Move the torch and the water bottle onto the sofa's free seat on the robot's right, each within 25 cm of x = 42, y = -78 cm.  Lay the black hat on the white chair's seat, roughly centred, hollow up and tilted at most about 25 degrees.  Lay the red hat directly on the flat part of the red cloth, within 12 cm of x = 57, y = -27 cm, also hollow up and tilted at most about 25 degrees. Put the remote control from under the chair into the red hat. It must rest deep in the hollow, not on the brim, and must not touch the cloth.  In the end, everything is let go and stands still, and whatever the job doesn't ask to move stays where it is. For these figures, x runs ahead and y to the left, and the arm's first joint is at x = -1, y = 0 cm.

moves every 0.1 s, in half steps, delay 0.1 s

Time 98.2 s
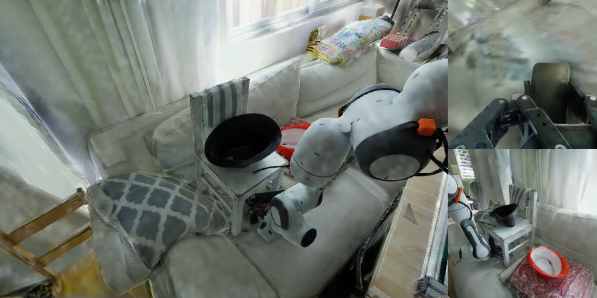C543 R513719391453550573588534533044e572572336

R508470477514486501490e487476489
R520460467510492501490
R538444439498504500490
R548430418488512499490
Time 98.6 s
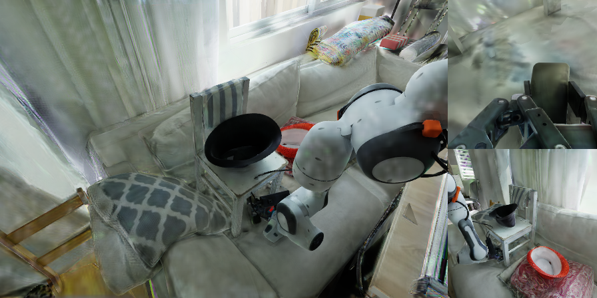C543 R515715390449544574586532540044e570569334

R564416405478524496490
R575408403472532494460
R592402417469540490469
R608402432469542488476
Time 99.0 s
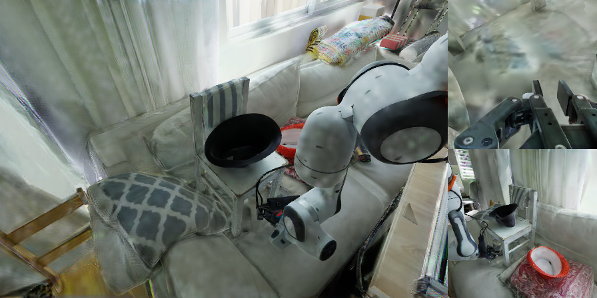C543 R523706377458552574590535527019e566555333

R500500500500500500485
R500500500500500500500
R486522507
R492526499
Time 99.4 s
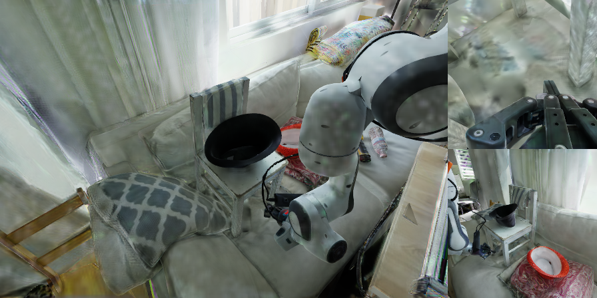C543 R530698373465556575592535517000e565543333

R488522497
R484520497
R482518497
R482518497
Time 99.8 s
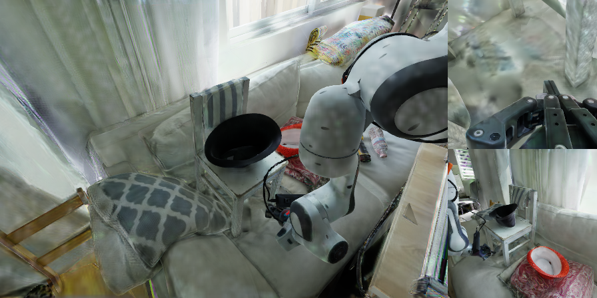C543 R530699373465556575592534518000e565544333

R484518497
R490516497
R494510498
R498504500
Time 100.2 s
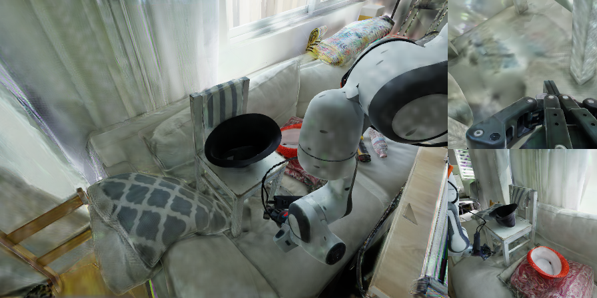C543 R528701373464555575592535518000e565546332

hold
hold
R502496502
R502496502
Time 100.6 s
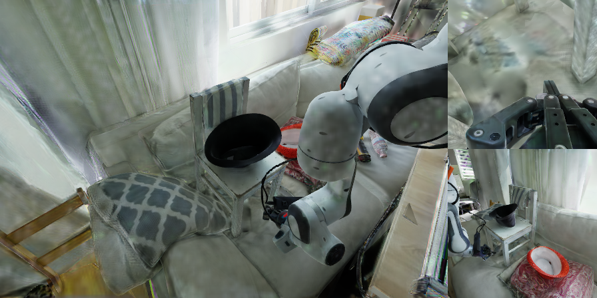C543 R528702373463555575592536518000e565547333

R502496502
hold
hold
R500496498
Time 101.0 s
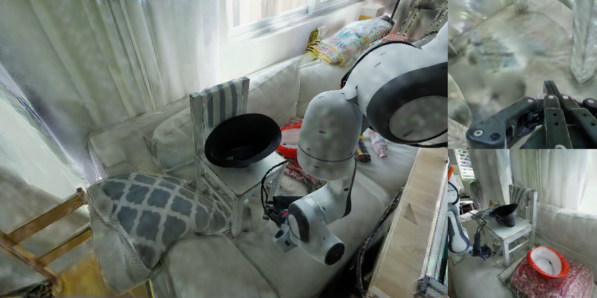C543 R528702373464555575592535518000e565547333

R500496498
R492516503498494496540
R484536507497488492540
R479558514495484488540
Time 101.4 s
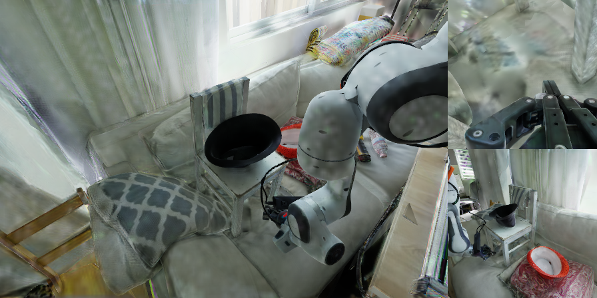C543 R528702373463556574592534520006e565548334

R479576515493482486540
R477588518491482485540
R475594518489480483540
R473592518487482485540
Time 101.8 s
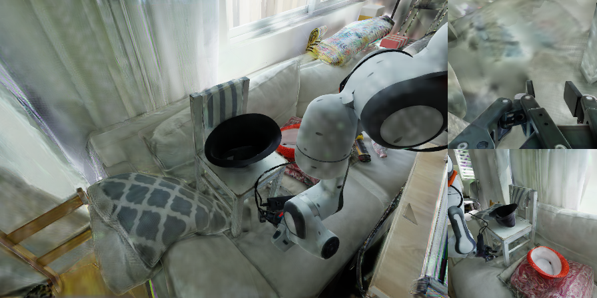C543 R524709375460559570592529528043e567553336

R471584516485484485540
R477568514487488489531
R479558512489492491521
R481552509489494493512
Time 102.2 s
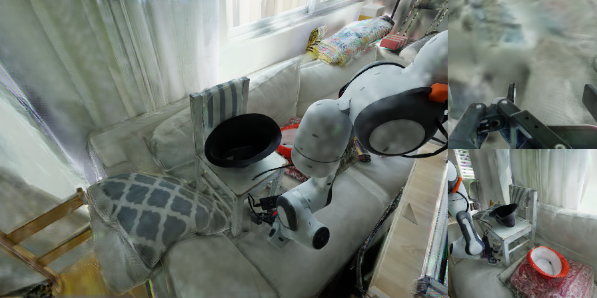C543 R521717378459565564591525533080e569560339

R482548507490494495500
R486540503492496497500
R490536503492498497500
R490534503492498497500
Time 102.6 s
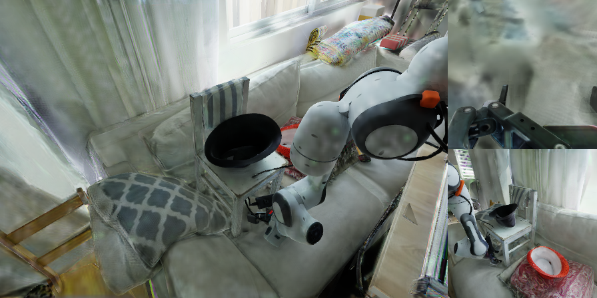C543 R518721379459567562591524533089e571564341

R490532503490498497500
R490532505490498497500
R490532507492498497500
R494528502492498497500
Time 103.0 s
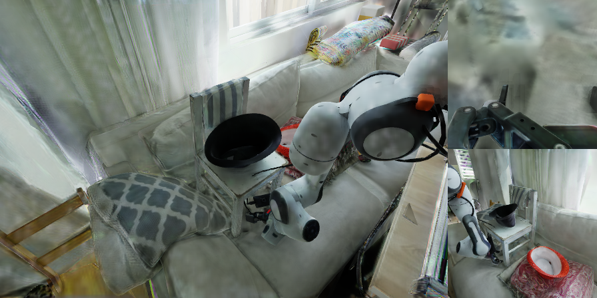C543 R517723381460569560591525533089e572566342

R496526498494498498500
R500524494494498498500
R499522492
R501520490494498498500
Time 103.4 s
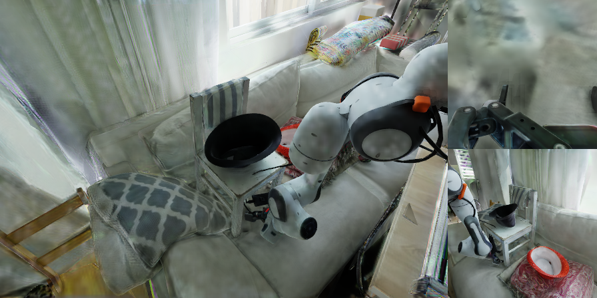C543 R516724382460570560591525532089e573568343

R499518490
R500514494
R500510496
R500506498
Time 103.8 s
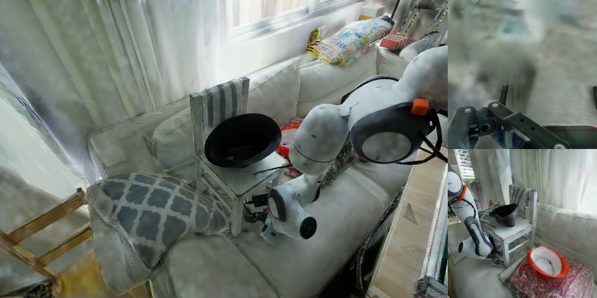C543 R516726381460571558591525532089e573569343

hold
hold
R498496498
R498496498
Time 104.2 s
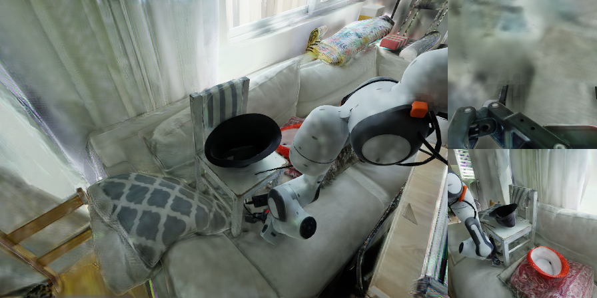C543 R516727381460572557591525533089e573570343

R498496498
R500496498
hold
hold
hold
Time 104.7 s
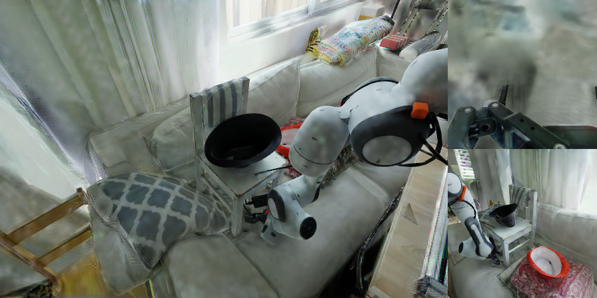C543 R516726381460571557591525533089e573570342

hold
R504492502
R508488503
R512484503
R512484503
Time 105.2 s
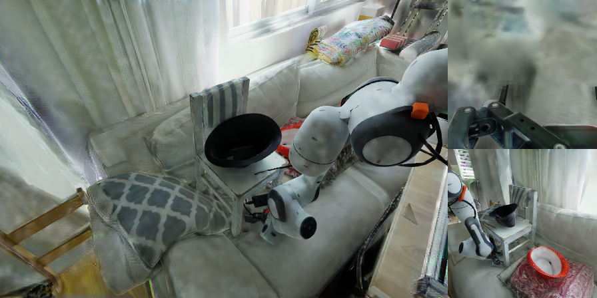C543 R516726381460571557591525533089e573570342

R510490501
R506498502
R502504500
R502510502
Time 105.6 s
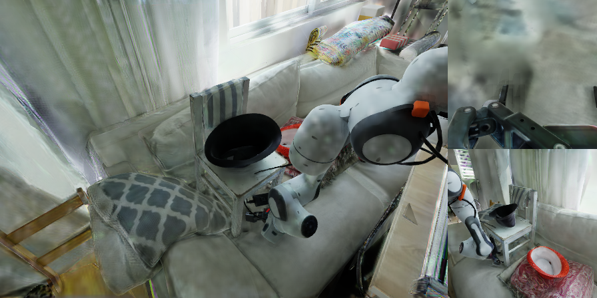C543 R517726382460571557591525533089e573569342

R500516502
R498520502
R496526504
R496528504
R496530504
R496530506
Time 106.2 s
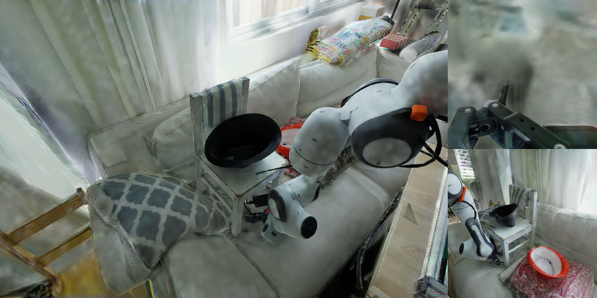C543 R517728382459571557591526533089e574571342

R496526506
R498520506
R502518504
R506520504
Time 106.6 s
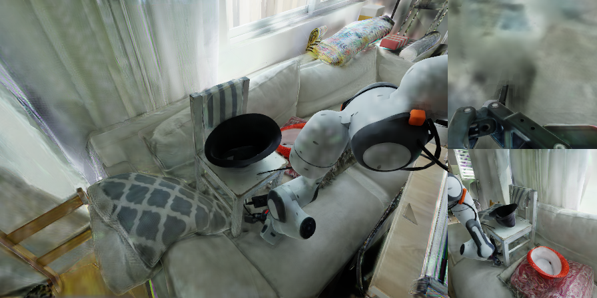C543 R515729382458571557591526533089e574573342

R500500500500500500500
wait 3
R500500500500500500460
R500500500500500500460
R502500500500502500460
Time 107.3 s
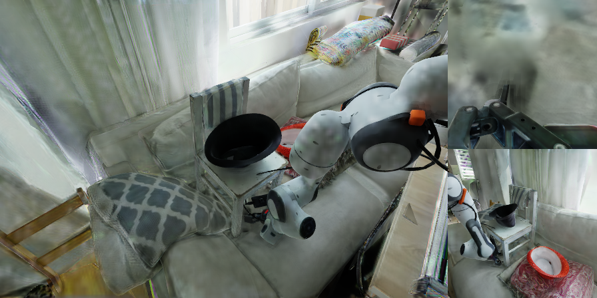C543 R515728382458571557590526534081e574573342

R506498498498502500460
R508500495498502500460
R500500500500500500500
R500500500500500500510
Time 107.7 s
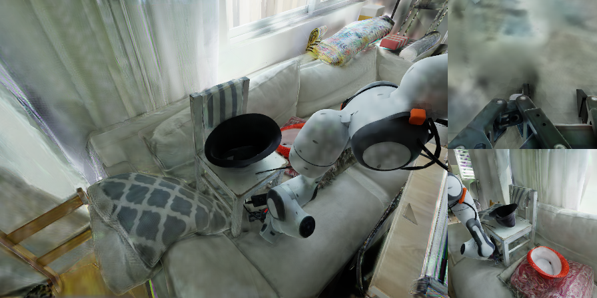C543 R515728383458570557590526534045e574573342

R500500500500500500513
R500500500500500500513
R500500500500500500506
hold
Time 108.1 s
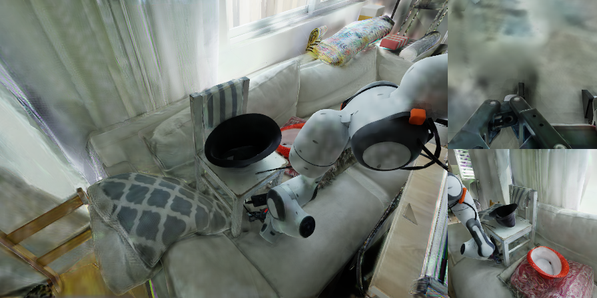C543 R515728383458570557590526534057e574573342

hold
R500500500500500500460
R500500500500500500460
R500500500500500500460
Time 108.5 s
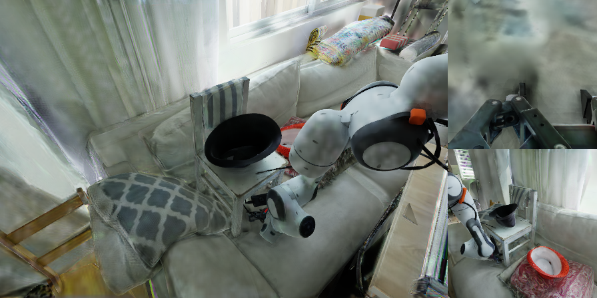C543 R515728383458570557590526534049e574573342

R500500500500500500460
R500500500500500500460
R500500500500500500460
hold
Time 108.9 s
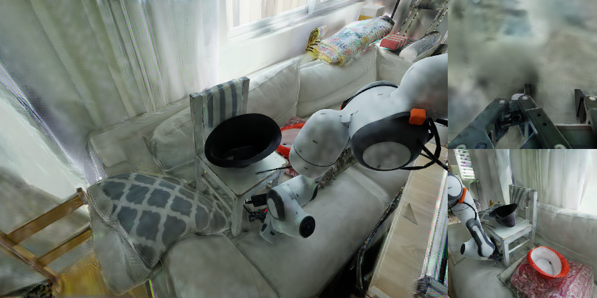C543 R515728383458570557590526534043e574572342

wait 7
R504490496
R509478491502498502490
R515468487504498502490
R519458485508498501490
R521450483510498503490
R523442480512498505490
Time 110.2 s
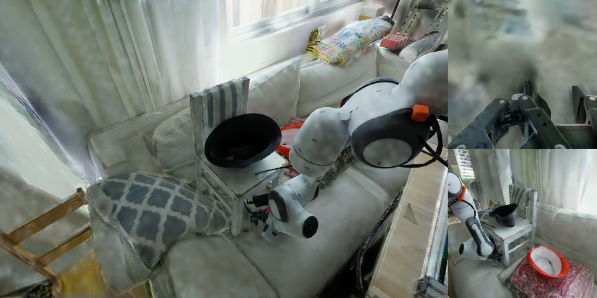C543 R516726381457570557590527535044e573570341

R527434480512498503490
R531426480510498503490
R531420480506500502490
R531416482502502500490
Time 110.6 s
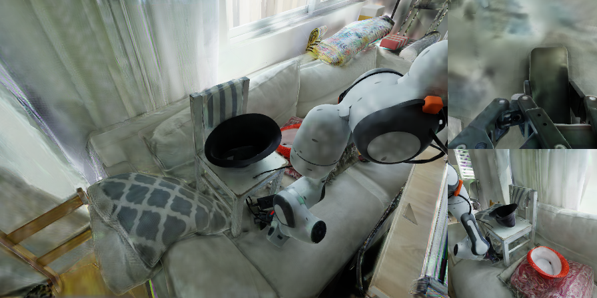C543 R519720378455567559589527537044e569562339

R531414484
R531412484500502500490
R523430490
R518448495
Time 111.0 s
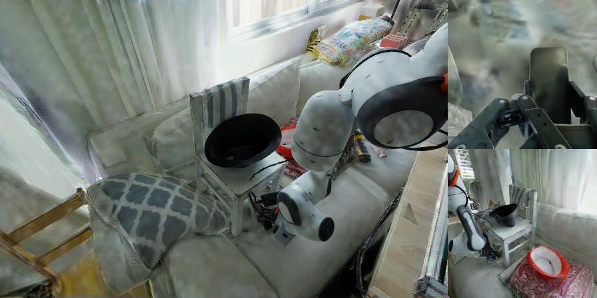C543 R522712375457569558590527536044e567553338

R510466499
R506476500
R504482502
R500482502
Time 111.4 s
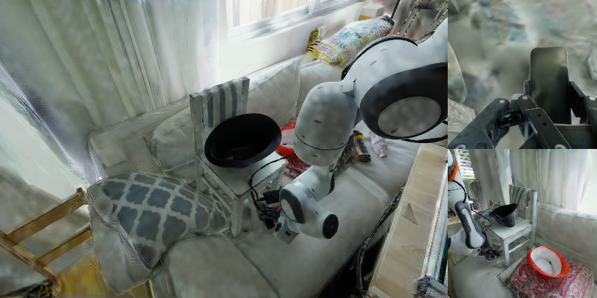C543 R524708374457569558590526535044e567548338

R500484500
R498488498
R498492498
hold
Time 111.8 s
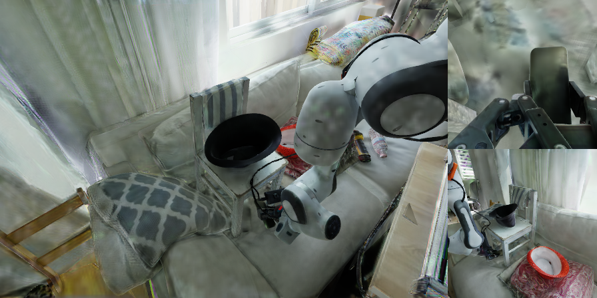C543 R524707374456568559589527536044e566547337

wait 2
R500504502
R500504502
R500504502
R500504502
R500504502
R500504502
R500504502
R500504502
R500504502
R500504502
R500504502
R500504502
R500504502
R513494489498502498490
R528482476
R544472467498504496490
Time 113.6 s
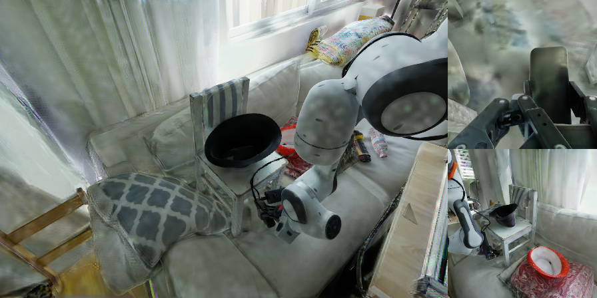C543 R525706374456568559590527536044e566546337

R553460462498504494490
R560450466497508492490
R564444471497512490490
R575438481495520486490
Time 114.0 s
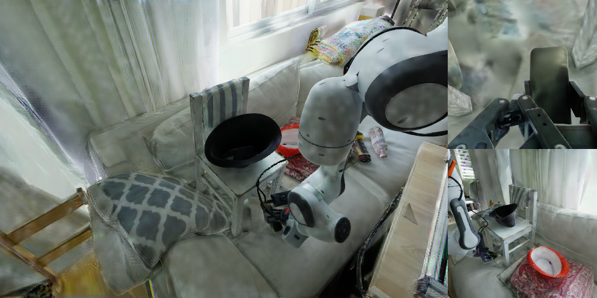C543 R531705369459571558591525533044e566543337

R587436484493524484490
R596434491489528483490
R600432499487532483490
R597434505487532483490
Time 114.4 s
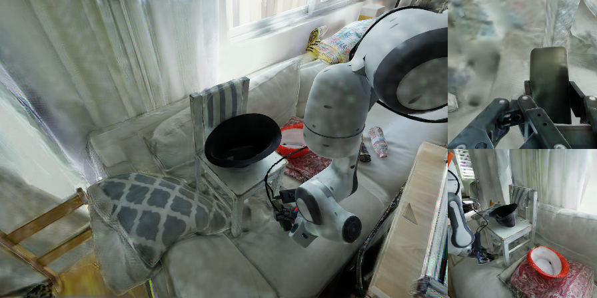C543 R542700367470574560595521523044e567535337

R594434522489534485490
R591434534489536487490
R585436540491536489490
R581434546493538490490
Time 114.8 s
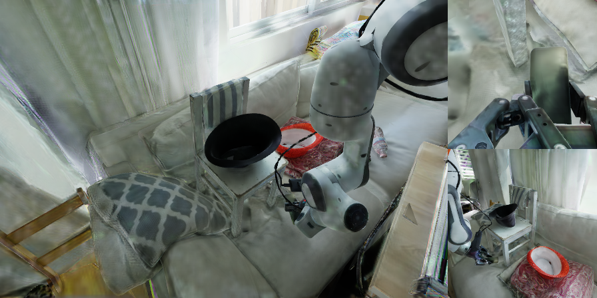C543 R554693371484578560598517505044e569527341

R578434551493538490490
R572436549493536492490
R568436553495536492490
R568438555495536492490
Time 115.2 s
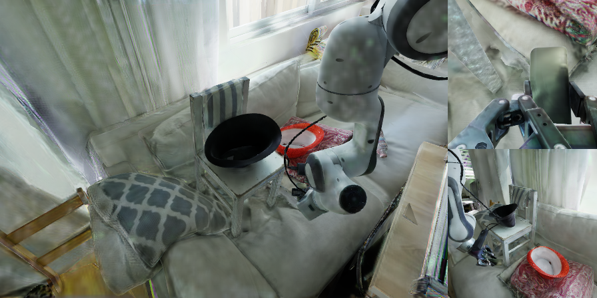C543 R565687380497580560598515486044e573521346

R564440554496534494490
R562440554496534494490
R562440556496536494490
R558440554496536496490e544444533
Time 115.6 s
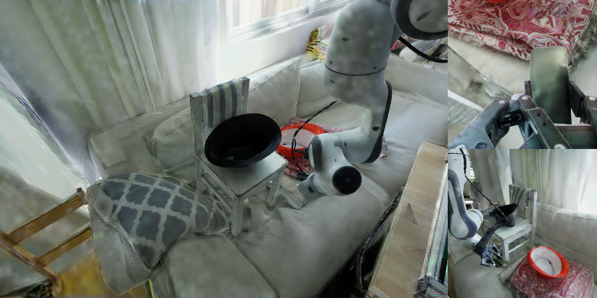C543 R574681391509579560594513469044e577515351

R554442556496536496490e546446533
R552442559496536496490
R550444557494534496490
R546446561494534498490
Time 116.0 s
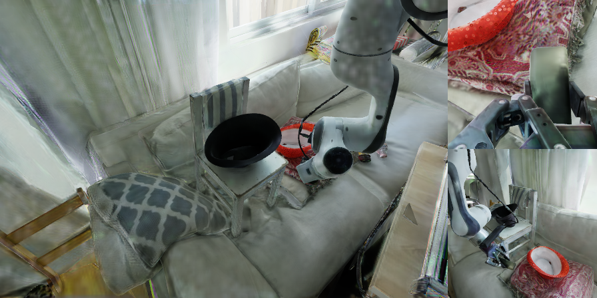C543 R582675402521578558587513452044e582511357

R541448563492536499490
R534450562492534501490
R523454569492534501490
R515458575490534503490
